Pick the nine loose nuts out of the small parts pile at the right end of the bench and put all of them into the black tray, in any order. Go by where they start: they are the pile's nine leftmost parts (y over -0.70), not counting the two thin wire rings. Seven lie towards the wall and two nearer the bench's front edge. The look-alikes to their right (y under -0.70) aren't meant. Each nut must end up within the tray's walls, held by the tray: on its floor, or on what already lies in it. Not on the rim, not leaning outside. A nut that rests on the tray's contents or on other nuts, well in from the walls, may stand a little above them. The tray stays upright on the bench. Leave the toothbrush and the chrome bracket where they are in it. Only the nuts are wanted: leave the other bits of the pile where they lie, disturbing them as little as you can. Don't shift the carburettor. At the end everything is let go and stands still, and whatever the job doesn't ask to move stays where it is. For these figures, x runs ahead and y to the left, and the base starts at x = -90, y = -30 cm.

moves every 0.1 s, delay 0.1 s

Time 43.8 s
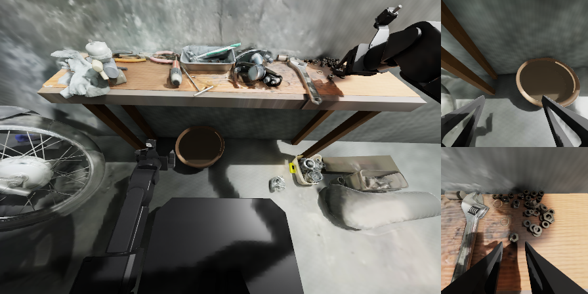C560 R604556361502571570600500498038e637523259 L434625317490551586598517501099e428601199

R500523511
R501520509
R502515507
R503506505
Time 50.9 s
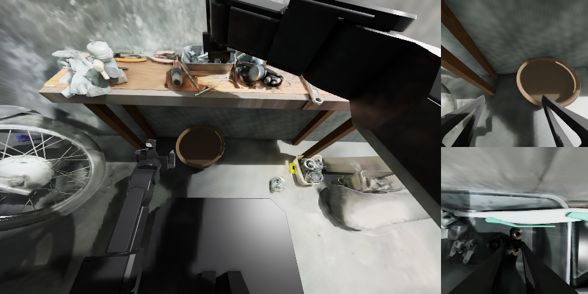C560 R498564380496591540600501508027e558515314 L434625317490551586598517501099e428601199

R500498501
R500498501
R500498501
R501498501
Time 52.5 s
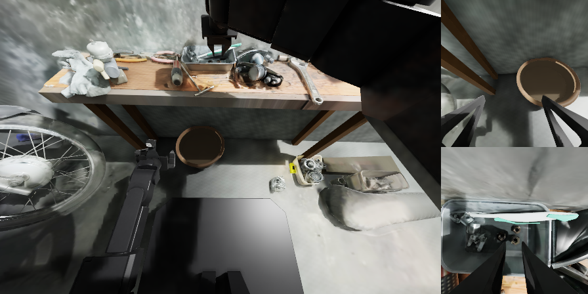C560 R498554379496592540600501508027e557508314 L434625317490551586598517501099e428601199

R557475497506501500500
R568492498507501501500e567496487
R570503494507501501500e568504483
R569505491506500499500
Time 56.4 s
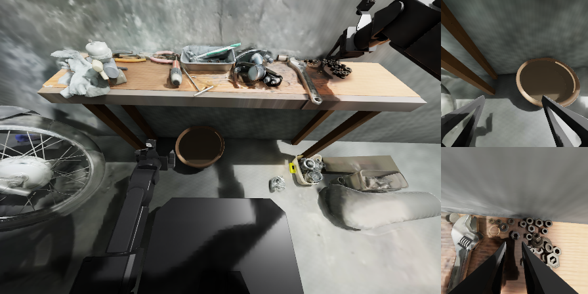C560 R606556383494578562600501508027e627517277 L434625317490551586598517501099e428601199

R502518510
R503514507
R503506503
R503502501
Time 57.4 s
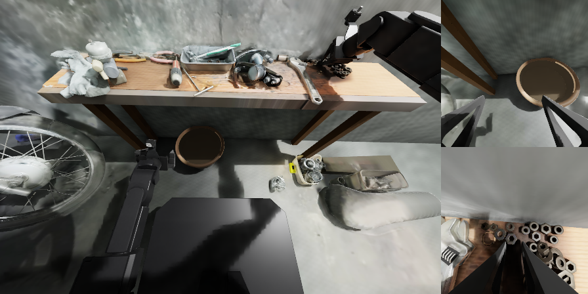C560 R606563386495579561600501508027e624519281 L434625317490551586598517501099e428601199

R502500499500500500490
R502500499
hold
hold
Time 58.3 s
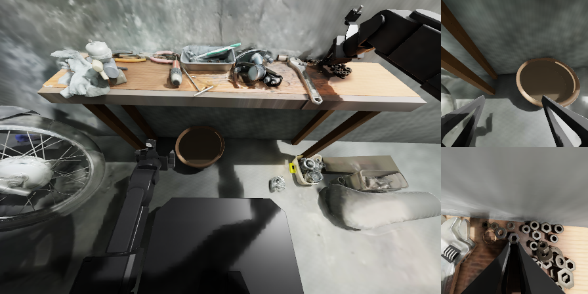C560 R605562386494580559600501508013e624518280 L434625317490551586598517501099e428601199

R502460495504500500500
R502469495
R499475497
R498481499
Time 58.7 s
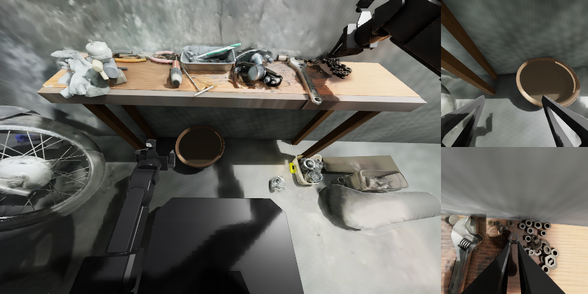C560 R606554383495580560600500508013e626515278 L434625317490551586598517501099e428601199

R499484500
R500485501
R500485501
R500485501
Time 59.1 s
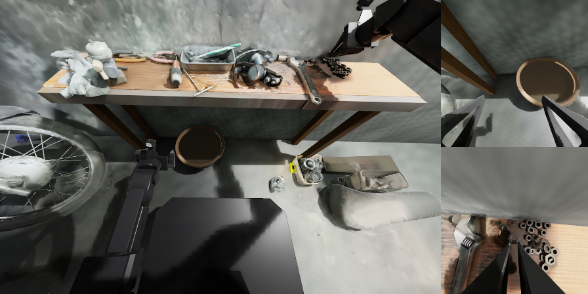C560 R606554383495580560600500509013e626515278 L434625317490551586598517501099e428601199

R501489501
R500495500
hold
hold
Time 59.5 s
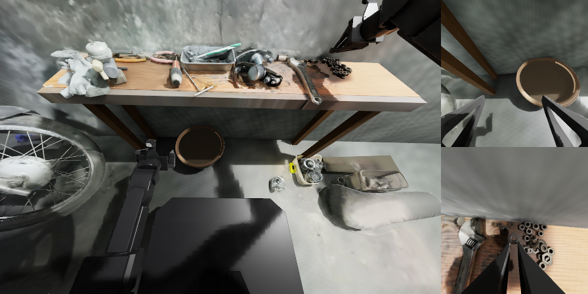C560 R606550383495579562600500508013e626514278 L434625317490551586598517501099e428601199

hold
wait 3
R499504498500502500500
R497509496500505500500
R493520491499508500500
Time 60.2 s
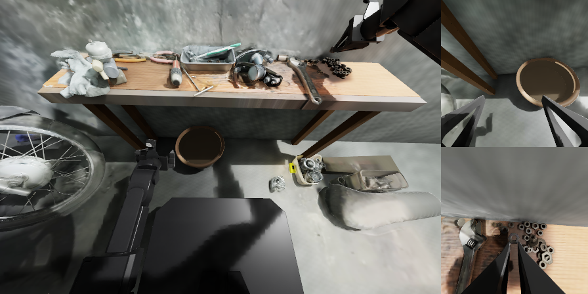C560 R606549383496578562600501505013e627514277 L434625317490551586598517501099e428601199

R489531487498511499500
R488537487497506499500
R489532492498501499500
R496525496
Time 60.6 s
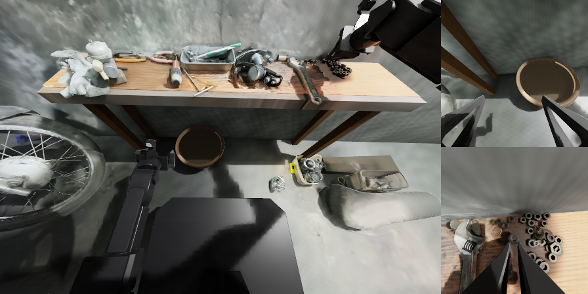C560 R604555380504578563600502492013e627517277 L434625317490551586598517501099e428601199

R498523497
R498518498
R498515498
R498512498
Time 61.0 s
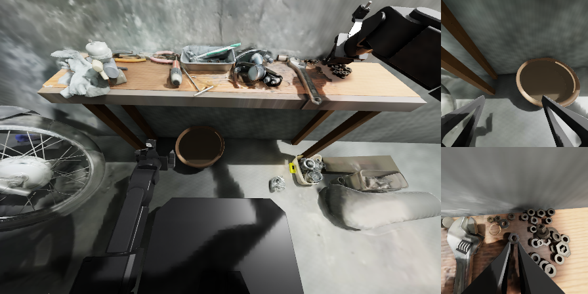C560 R604559380504578563600501491013e627519277 L434625317490551586598517501099e428601199

R498512498
R497512498498500499526
R498512498498500499526
R497510499498499499518
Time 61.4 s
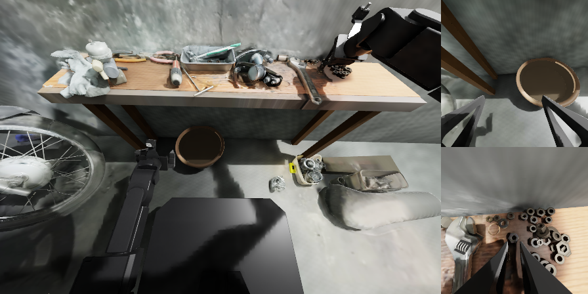C560 R604560380505578562600501491028e627519277 L434625317490551586598517501099e428601199

R498506500
R499503501
R499502501
R498502501
R498502500
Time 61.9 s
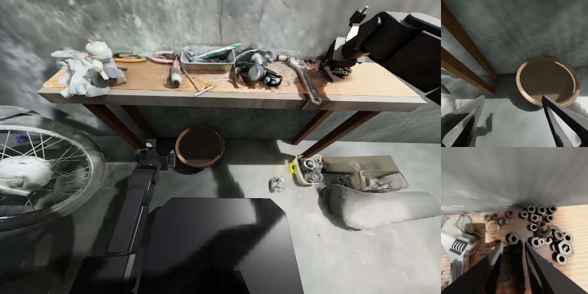C560 R604561379505579562600501491038e627519277 L434625317490551586598517501099e428601199

hold
hold
hold
hold
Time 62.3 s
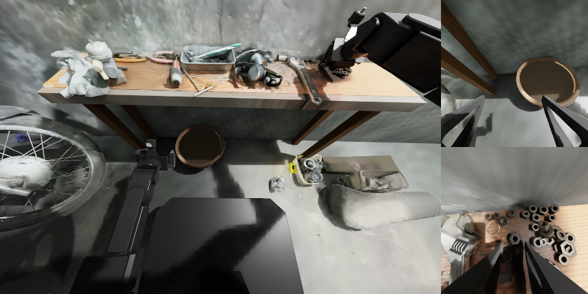C560 R603562379505579561600501491038e626520278 L434625317490551586598517501099e428601199

R501501505
R502503510
R503503512
R504502512
R505499507
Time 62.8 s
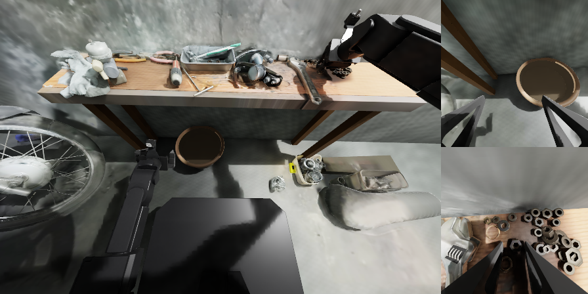C560 R603564382505579561600501492038e625520280 L434625317490551586598517501099e428601199

R504497504
R503497502
R503497502
R503497502501501500471
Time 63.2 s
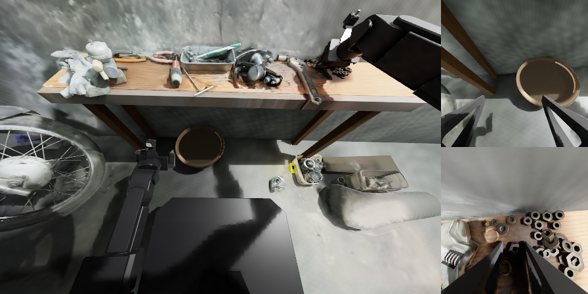C560 R604564383505579561600500492038e624520280 L434625317490551586598517501099e428601199

R503497502501501500471
R500497501501500500483
R499497501500500500491
R499497501500500500491
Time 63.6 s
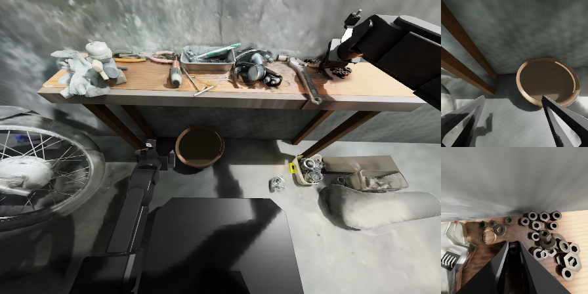C560 R605564384506579561600500491019e624520281 L434625317490551586598517501099e428601199

R499498501501500500491
R499494500
R499491500
R499479499
R499469498
R498464496
R499468493
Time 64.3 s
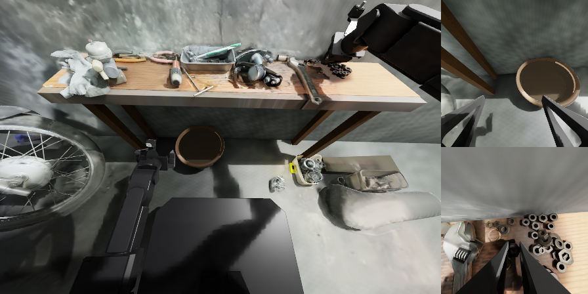C560 R604560383505580560600500491019e624518281 L434625317490551586598517501099e428601199

R504477492
R507482494
R506488496
R505491498
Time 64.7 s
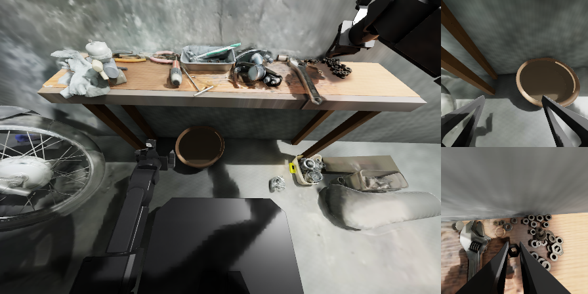C560 R602553381505580560600500492019e625515279 L434625317490551586598517501099e428601199

R506492498
R506492498
R506492498
R506492498
R505494499
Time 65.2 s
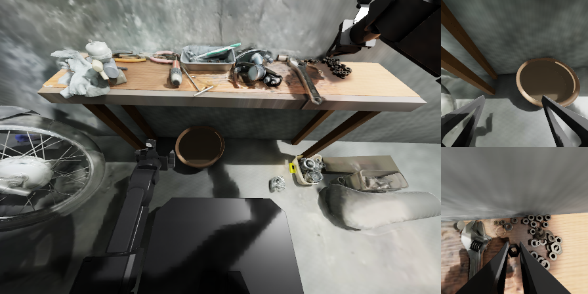C560 R602552381505579561600500492019e625515279 L434625317490551586598517501099e428601199

R502497500
R500498500
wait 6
R495498500
R489497499
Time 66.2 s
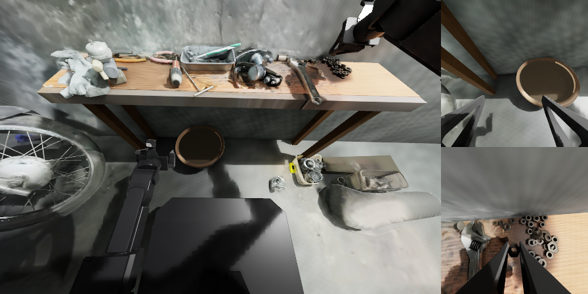C560 R603551381505579561600500492019e626515278 L434625317490551586598517501099e428601199

R472493499501497500490
R456491499501496500490
R437489500502494500490
R422488501502492500490
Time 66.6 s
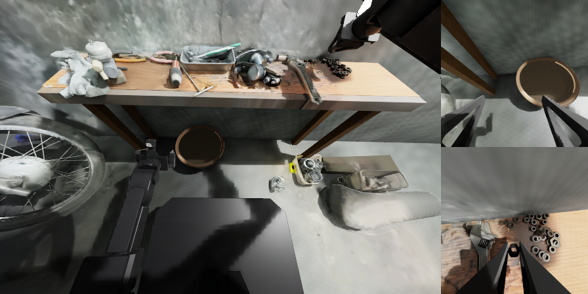C560 R600548379507578562599500488019e625514279 L434625317490551586598517501099e428601199

R417491500500491500490
R419493499499492500490e466504533
R422497500499493499490e462505534
R420502501498493501490
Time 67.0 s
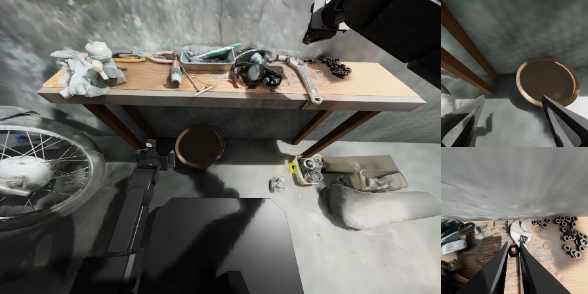C560 R574542380504577563600499494019e616513289 L434625317490551586598517501099e428601199

R423507501496494500490
R425505502496495499490
R428501504496496499490
R429503504496496499490
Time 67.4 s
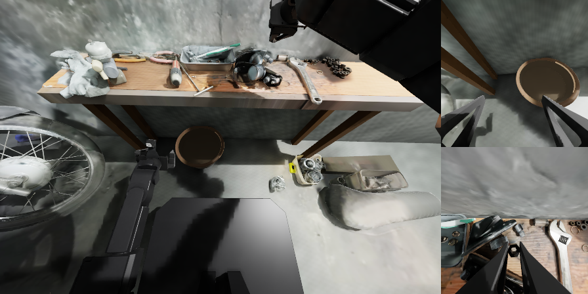C560 R541542380498579561600501502019e597513303 L434625317490551586598517501099e428601199

R430504504496496499490
R431504503496497499490
R437507504497498500490
R443511504497498500490
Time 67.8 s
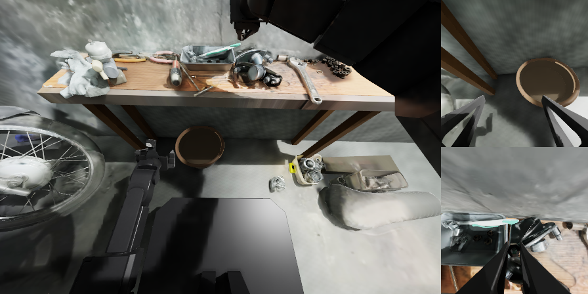C560 R515542381495582557600501507019e577510311 L434625317490551586598517501099e428601199

R462528506497499499490
R477542508497500499490
R490551506495501499490
R495552503495501500490
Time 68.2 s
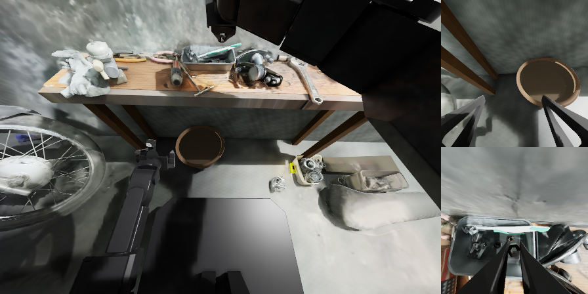C560 R501547385495581558600501509019e563512313 L434625317490551586598517501099e428601199

R495536500497500500490
R494527497497500500490
R493519497
R493516496
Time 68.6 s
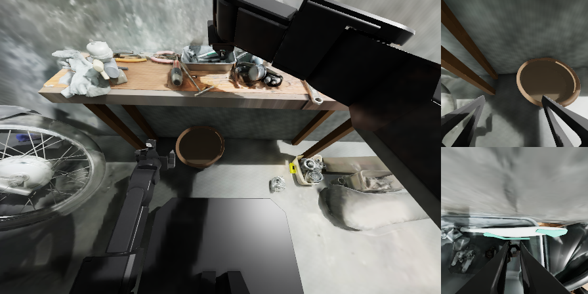C560 R502557386495582557600501507019e562519314 L434625317490551586598517501099e428601199

R493513496497499499514
R494513496497499499511
R494512497498499500508
R494511497
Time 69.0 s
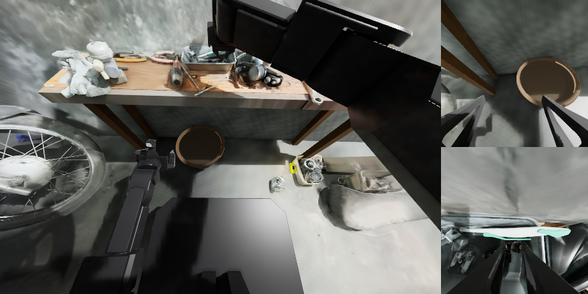C560 R502557386495583556600501507029e562519314 L434625317490551586598517501099e428601199

R495511496
R497507498
R499505499
R499504499
